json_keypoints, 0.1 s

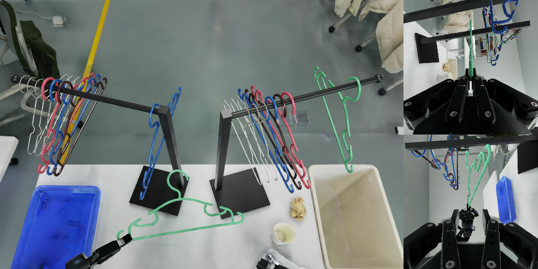R 229 -179 345, 49 87 -4, -7 0 -100, 39. L 291 203 351, 59 -80 -11, -6 -18 98, 6. Camera 159 -25 1223, 48 2 -88, 2 -100 -1
{"right": {"points": [170.7, -284.0, 349.7, 231.3, -179.2, 374.6, 226.9, -179.3, 315.5]}, "left": {"points": [220.0, 298.9, 364.0, 289.8, 200.4, 363.9, 291.4, 204.9, 338.7]}}

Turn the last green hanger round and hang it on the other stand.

{"right": {"points": [164.1, -284.4, 348.7, 226.3, -180.4, 373.6, 221.2, -180.3, 314.1]}, "left": {"points": [205.6, 315.9, 377.2, 282.7, 223.9, 367.5, 285.1, 230.1, 348.6]}}
